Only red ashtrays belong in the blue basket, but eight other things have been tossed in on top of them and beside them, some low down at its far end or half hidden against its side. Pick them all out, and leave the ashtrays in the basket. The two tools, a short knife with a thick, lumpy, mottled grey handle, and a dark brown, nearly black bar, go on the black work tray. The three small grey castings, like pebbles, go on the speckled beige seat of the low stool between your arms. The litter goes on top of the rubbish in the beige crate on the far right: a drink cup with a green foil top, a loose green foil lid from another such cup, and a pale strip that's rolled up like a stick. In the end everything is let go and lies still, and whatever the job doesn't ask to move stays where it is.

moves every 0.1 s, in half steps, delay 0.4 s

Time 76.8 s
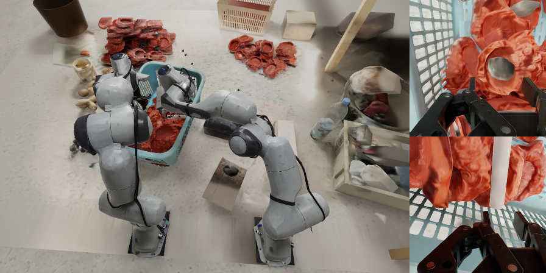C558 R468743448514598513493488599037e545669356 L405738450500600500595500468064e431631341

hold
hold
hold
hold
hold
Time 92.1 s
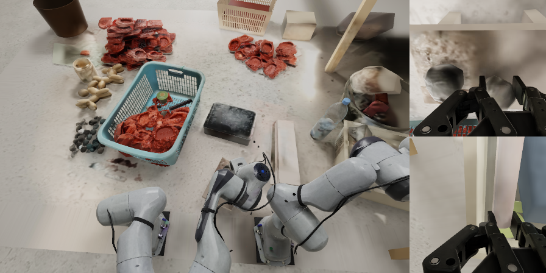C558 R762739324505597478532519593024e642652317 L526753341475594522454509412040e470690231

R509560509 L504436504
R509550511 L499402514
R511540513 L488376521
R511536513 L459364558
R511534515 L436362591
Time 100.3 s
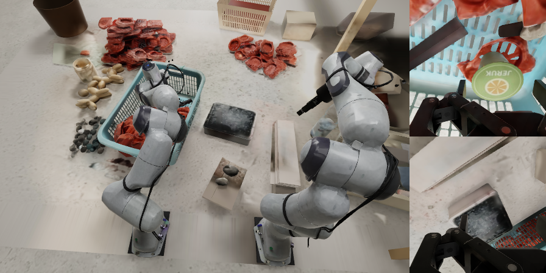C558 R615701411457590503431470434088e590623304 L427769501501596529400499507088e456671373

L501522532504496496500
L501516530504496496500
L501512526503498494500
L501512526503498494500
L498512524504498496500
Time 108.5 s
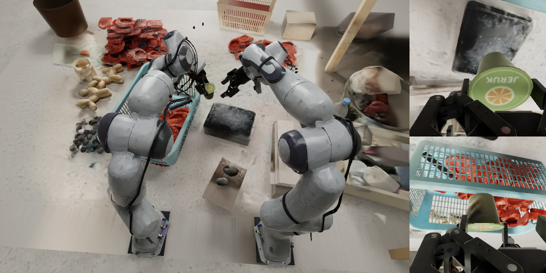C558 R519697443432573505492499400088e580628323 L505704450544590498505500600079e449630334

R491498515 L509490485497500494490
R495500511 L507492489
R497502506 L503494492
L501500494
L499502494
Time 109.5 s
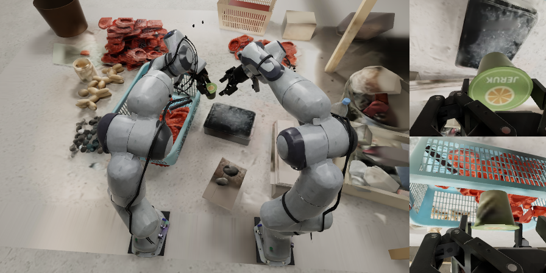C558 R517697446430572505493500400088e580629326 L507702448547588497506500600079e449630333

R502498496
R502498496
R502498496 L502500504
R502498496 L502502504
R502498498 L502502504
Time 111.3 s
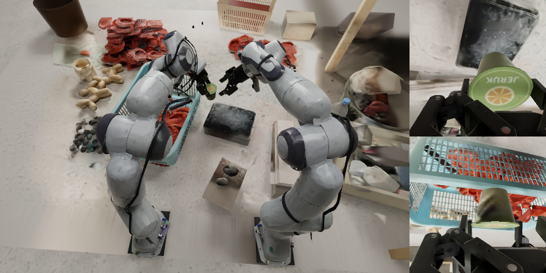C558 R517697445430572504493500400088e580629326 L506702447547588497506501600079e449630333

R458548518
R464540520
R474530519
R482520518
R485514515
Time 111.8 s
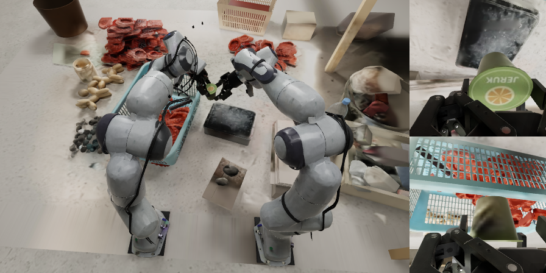C558 R510704444431572503493498400088e578630328 L506702447547588497506501600079e449630333

R487510515
R489510515
R489510515
R491508513502500500460
R493506511502500500460
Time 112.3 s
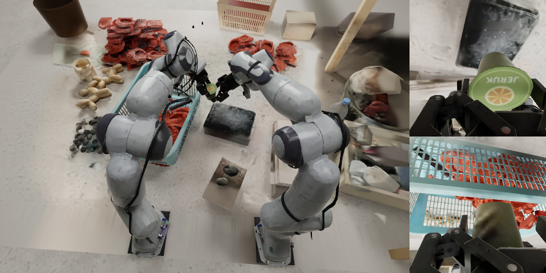C558 R508708444431572503493498400088e577631329 L507702447547588497506501600079e449630333

R497502508500500500460
R501496506500500500460
R500494500500498500460
R502494500498498500460
R502494500498498500460
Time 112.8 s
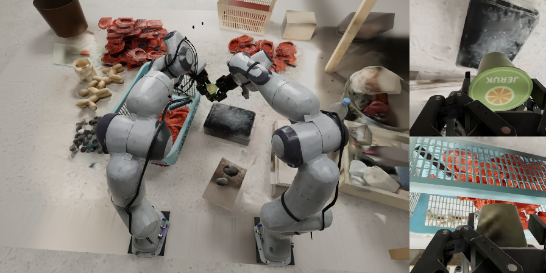C558 R507709446431572505493500400065e577631330 L507703447547588496506501600079e449630333

R502494498
R502494498
R502494498
R502494496
R502496496
R502496496
R502498496
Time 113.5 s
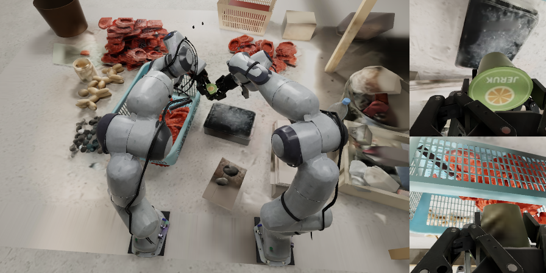C558 R507709447431572505493501400058e577631331 L507703448547588497505501600079e449630333

R500498496
hold
hold
hold
hold
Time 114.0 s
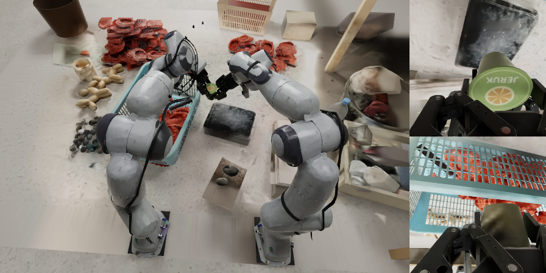C558 R507708447430572505494500400058e577632331 L507702448547588497505501600079e449630333

L498502500502504500514
L498500500502504500509
L496500500502504500509
L496498500502502500508
R504506504 L484476502
R506510503 L472452503
R530512497 L446462523498494502500
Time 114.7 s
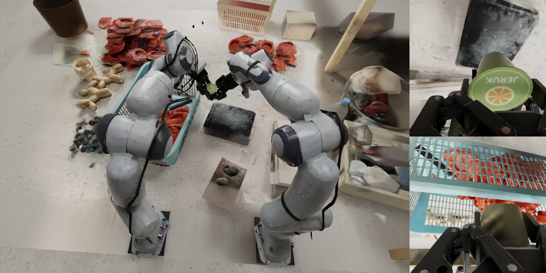C558 R507708446430572503494499400058e577632331 L507702448547588497506501600084e449630333

R553510491 L424476542498492504500
R598510472 L398524572495480515500
R636508453 L387568597492468525500
R666504430 L386604613489456535460
R681498414504502500490 L391620621488448543460
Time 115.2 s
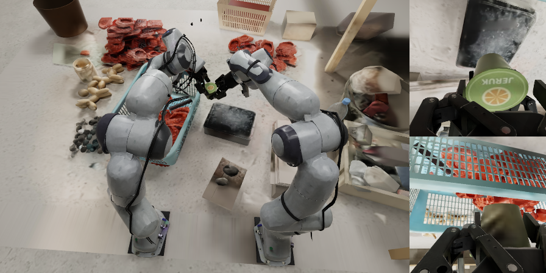C558 R507707446430571503494498400058e578631331 L504700449547588497508500600088e449630334

R682498406504510502490 L398626626489442549460
R677498400504518502490 L400624628489438551473
R671500399504526504490 L404626628491440549488
R667502397506532503490 L406628626492442547500e524642620
R663502398506538503490 L411634619496454539500e501650616
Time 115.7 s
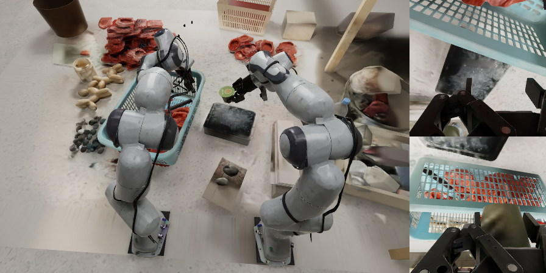C558 R533709441431573504492498400058e582628324 L483714464533594500489504599065e453638345

R661502400507542505490 L418640612497464530500
R662502404508548503490 L433638597498476518500
R662504408510550503490 L442636586501482512500
R662506410510554501490 L464610562501488506500
R660506410508554501490 L482582546504490502500
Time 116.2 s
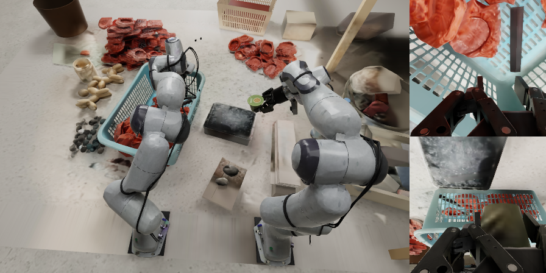C558 R567711426434574515474497403058e586623306 L467742484506600500459503591046e459660364

R660508412508556501490 L499538534506490499500
R662508412506558499490 L508502525506490497500
R662508414504560500490 L510480519506488497500
R663510416504560500490 L508472517506488497500
R663508422504558500490 L505476512504488496500
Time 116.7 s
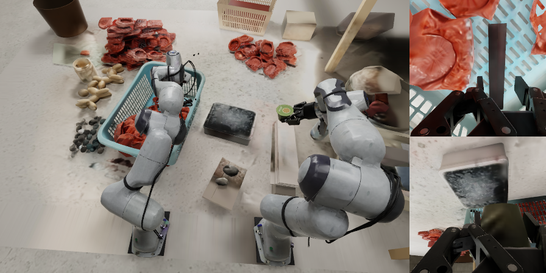C558 R601712411442573537445498417058e585622290 L456769495499600497455502589046e454682377

R666508426502558500490 L501480510504488498500
R669506435502556500490 L501484506502490498500
R673506443502554500490 L498488502500494498500
R679504459500552500490 L500492500
R687504476500550500490 L500496498
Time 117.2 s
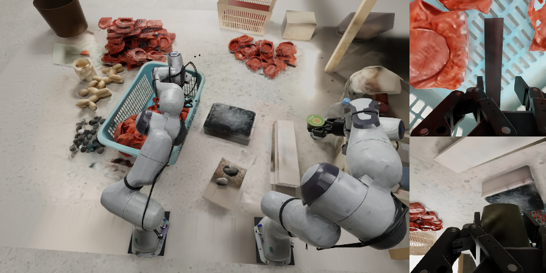C558 R634714398460572557418499443058e584622281 L458770497499600499453500588046e454685378

R695506499500548500490
R700508515500546502490
R706518530500542502490
R708526536500538502490
R709540542500530502490
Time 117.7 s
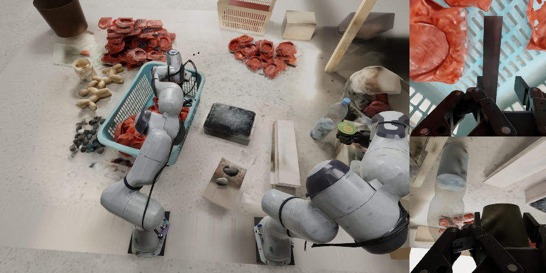C558 R667713387482572567404501473058e587622283 L458768498500600500450501587046e453685378

R709552544500522500490
R705568544502512500490
R701580543
R695596539
R691608538
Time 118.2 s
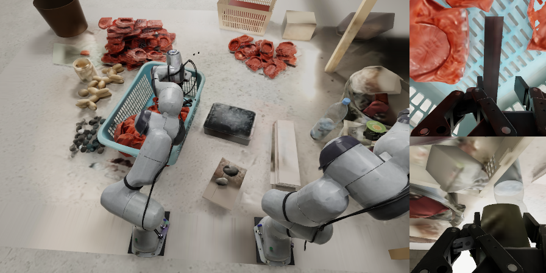C558 R701714390498572569400500497058e601625301 L458768497500600499450501587046e453685378

R664620536
R640626535506498497490
R597608529506498497490
R566586522508498495490
R540554516508498495490
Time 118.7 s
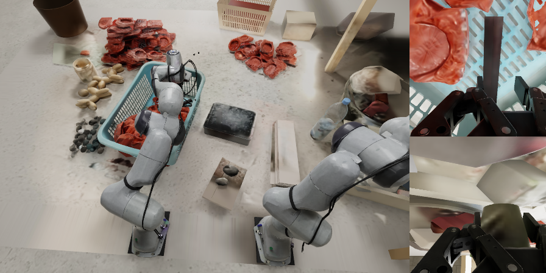C558 R733730396500574568400499502058e624640323 L458768498500600499450501587046e453685378

R525532512510498495490
R521508508510500495490
R518500504509500493490
R518496500509500493490
R518496500509500493490
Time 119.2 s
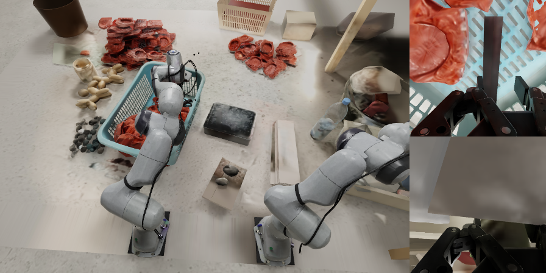C558 R746751399499575566400497501058e639657331 L458768498500600499450501587046e453685378

R518496500510500495490
R516496500510502495490
R514498501506502495490
R510500501
R506502501
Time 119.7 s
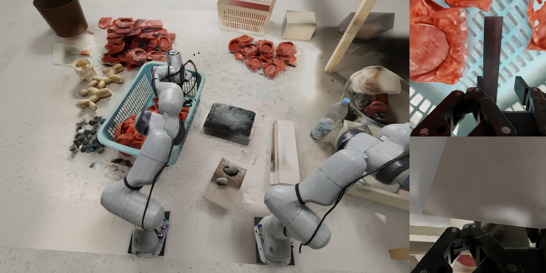C558 R746752399499574567400498500058e640659331 L458768498500600499450501587046e453685378

R504502504
hold
hold
hold
hold
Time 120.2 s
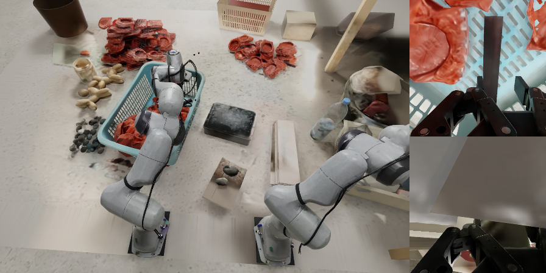C558 R748751399500572570400500501058e640659331 L458768498500600499450501587046e453685378

hold
R498498498500500500531 L500520498500500500493
R498498498500500500531 L498538498500500500493
R498496498500500500531 L498558498500500500493
R498496496500500500524 L498572502
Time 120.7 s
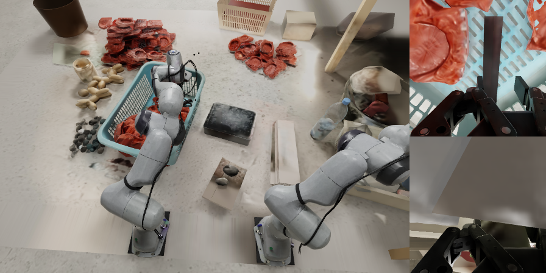C558 R748752400501572569400500501058e640659331 L458768498500600499450501587046e453686379

R498496496500500500512 L498574504
R498494496 L501568506
R498480480 L503552508
R499464466 L505540508
R495444448 L507530509
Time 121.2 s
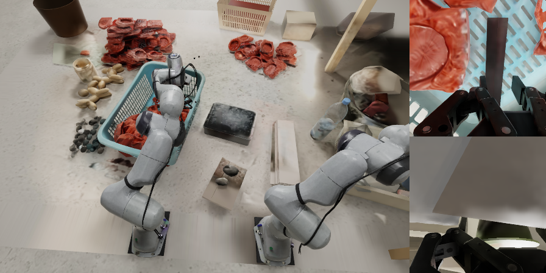C558 R748752400501572569400500501088e640659331 L457775497499600498450502587038e453688379

R490430435 L507526509506502497500
R457420430 L507518511506502497500
R429418427499494506500 L507512509
R386422439497494506500 L507508507
R352424450497494506500 L507504507
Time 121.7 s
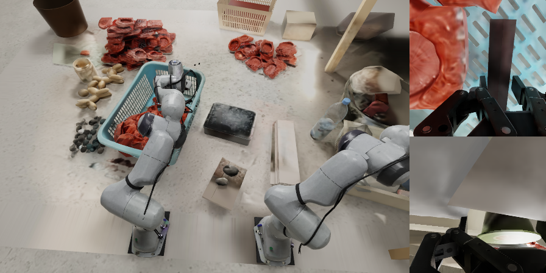C558 R751748397503572570400502503089e640657329 L456785496498600498450501586038e453693380

R329430460496494504500 L507504505
R320434463494496503500 L507504505
R320438463494496503500 L504502504502502496461
R323442461496496502500 L500502502500502496461
R347452460496498504500 L496500500500500498461
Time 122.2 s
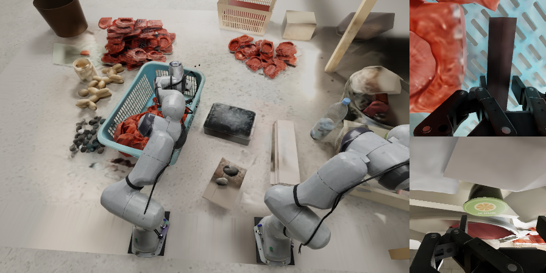C558 R743733388503570571400501503089e631645322 L457786497498600499450500587038e454694380

R372462462497500506500 L496500500500500498469
R409480469495500507500 L496486498500500498469
R439494476494500505500 L498472498500500498469
R460504482494500505500 L497442492
R473510487492498505500 L499412486
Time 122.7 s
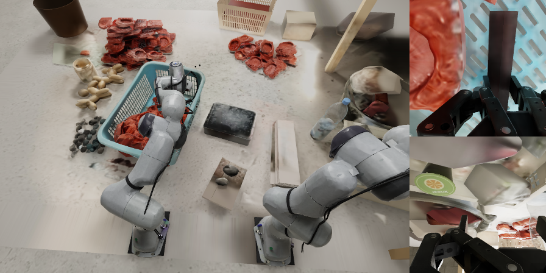C558 R718721385502570571400502501089e612629311 L458787498499600500450500587031e454694380

R477510488492498503500 L498378476
R479508490492498503500 L499356466
R481504492 L498362456
R485500493 L495378448494500503490
R489496493 L491420453492500505490e509418469
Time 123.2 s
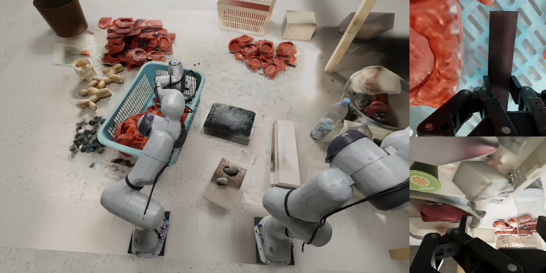C558 R712719383502570571400501501089e606626305 L457783498500600501451499587031e454691379

R493496495 L488456459493500507490e504444478
R498496496 L489480467493500507490
L492490475494498505490
L492488481496498504490
R502502502 L492484483
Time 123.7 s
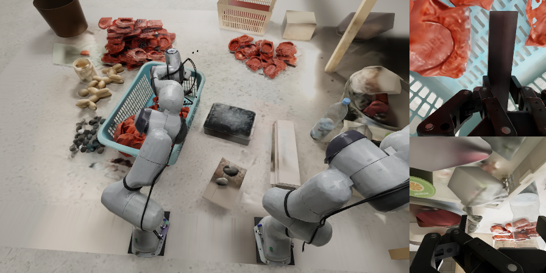C558 R709720382500572569400500500089e605625304 L458762496502600502451499587031e455677375

R502504502 L495480486
R502504502 L499482490
R502502502 L501488492
R504502502 L501496494
R504502502 L502504498
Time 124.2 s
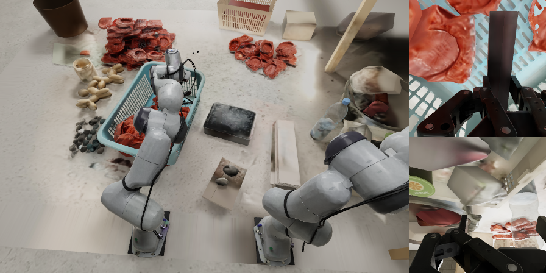C558 R709719381500572569400500500089e605625303 L457762494501600500451500587031e455675374

R504502502 L500506500
R504502502 L498506502
R504502502 L498502504
R504502502 L497502506
R504502502 L499502506
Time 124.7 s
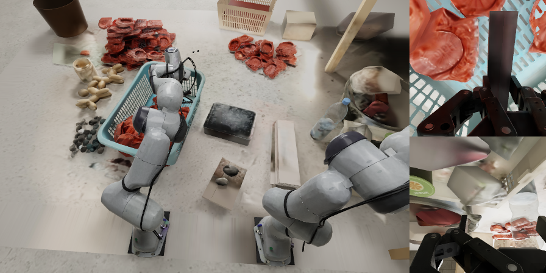C558 R709719381500572569400500500089e605625303 L457760492500600500450500587031e456672373

R504502502 L499500506
R504502502 L499502506
R504502502 L499502506
R504502502 L498476502
R504502502 L498452498
L501404492
L506362483
L520326474
L529308469
L553310463
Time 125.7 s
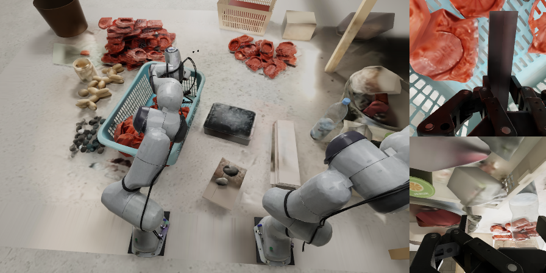C558 R709720381500572569400500500089e605625303 L457758492500600500450499587031e456671373

L570322459
L604358454496512500490
L630388449498524500490e517486484
L656428447498538502490e528490481
L671456441498546500490
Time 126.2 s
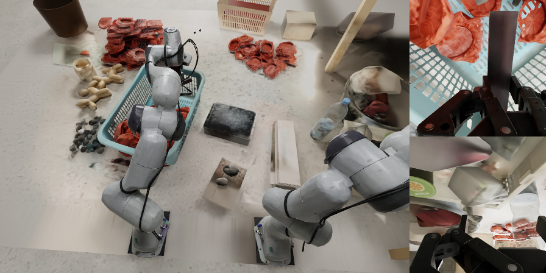C558 R709720381501572569400500500089e605625304 L462727489500600501450499587031e455661368

L677484439498556498490
L675500439498562498490
L667520442498568498490
L664534446498570498490
L653566457500570498490
